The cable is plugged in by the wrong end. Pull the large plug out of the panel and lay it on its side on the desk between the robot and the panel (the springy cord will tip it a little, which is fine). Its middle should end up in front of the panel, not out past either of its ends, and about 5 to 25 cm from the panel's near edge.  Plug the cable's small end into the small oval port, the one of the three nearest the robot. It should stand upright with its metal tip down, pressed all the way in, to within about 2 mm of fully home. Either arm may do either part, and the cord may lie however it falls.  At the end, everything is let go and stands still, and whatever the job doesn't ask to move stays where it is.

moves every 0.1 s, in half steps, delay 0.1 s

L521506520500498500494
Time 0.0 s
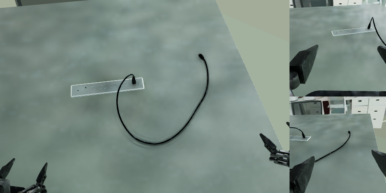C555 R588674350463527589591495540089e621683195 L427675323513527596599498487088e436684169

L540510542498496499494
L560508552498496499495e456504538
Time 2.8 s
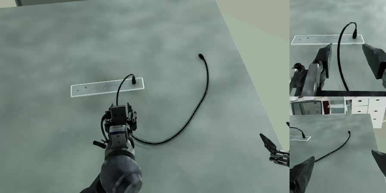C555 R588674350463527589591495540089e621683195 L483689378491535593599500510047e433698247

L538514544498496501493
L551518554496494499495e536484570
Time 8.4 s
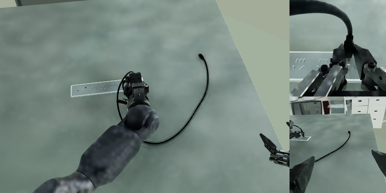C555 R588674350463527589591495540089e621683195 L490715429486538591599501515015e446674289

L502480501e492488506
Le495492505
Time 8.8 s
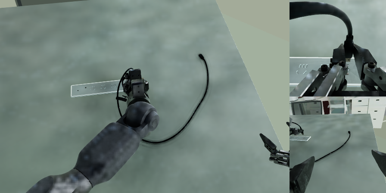C555 R588674350463527589591495540089e621683195 L490711429486538592599500514015e444673289

hold
hold
R491510526496502499495 L488480482493492490490
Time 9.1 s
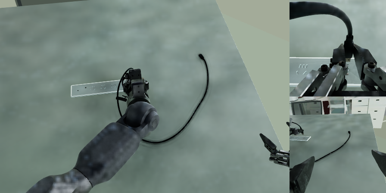C555 R588674350463527589591495540089e622683196 L490711429486538592599500514015e444673289

R483518553492504498495 L477464463486484477490
R473518567492502498492e560496583 L474464458487482473490
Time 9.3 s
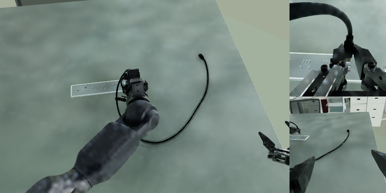C555 R588676353465529589592495538087e623684199 L488710427484542589598496519015e443673289

R472518569494500498494e566484585 L477488454485484473490
R472524565491500495492 L476506452483484472490
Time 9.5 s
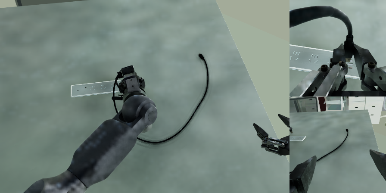C555 R585678361466532588593495537081e629684210 L485707421483551585595486527015e441674287

R474524565490502497494 L471504455483482472490
R471516569494502498491e551474591 L473504455483482472490e481506486
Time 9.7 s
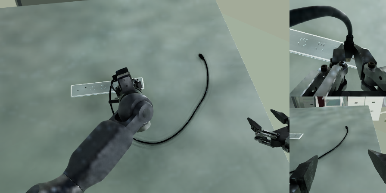C555 R582680368467535588593496536077e634683219 L482707416483558580591479535015e440675285

R473524567492502498494e553464592 L473504455485482473490e479504486
R474526565491500495491 L469502456485482473490
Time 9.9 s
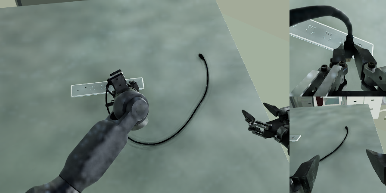C555 R581682373469537587594497535074e637681225 L480708413484563576588474540015e438676284

R475522566491500495494 L473504455485482473490
R477518568492502498491e523468596 L469504456485482473490
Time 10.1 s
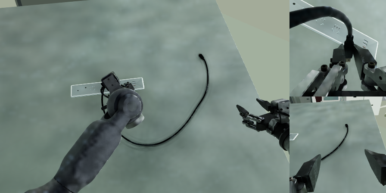C555 R578685379469541586594497535069e640679234 L478708408485569571582468548015e437677282

R479520569493504496494e519466595 L471504455483482472490
R479522569491502495492 L467504455483482472490e475498487
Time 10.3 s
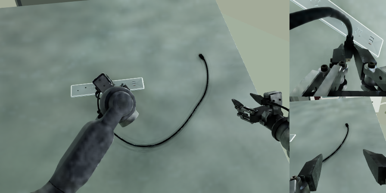C555 R576687386471543585594498534064e642676244 L475709403488575566575464555015e436678281

R474520570490502497494 L471504457485482473490e470494488
R478518571492504498491e494474590 L464502457484480475490
